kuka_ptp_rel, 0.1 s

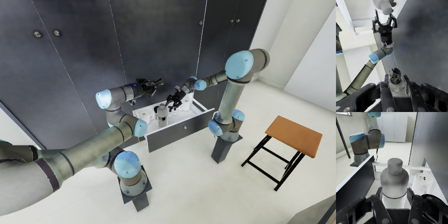R joints 89 -92 131 -111 -32 69, 343 -28 183, -15 85 -50, 98 18 0, 57. L joints 30 -132 146 -187 -100 20, 258 109 456, 34 -93 -13, 90 29 32, 33. Camera -400 377 821, 68 -37 -63, -48 -88 0

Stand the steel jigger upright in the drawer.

R: GRIP(57.6)
L: PTP_REL {A1 -0.52, A2 -0.50, A3 0.30, A4 -0.98, A5 0.17, A6 -0.07}
L: GRIP(0.0)
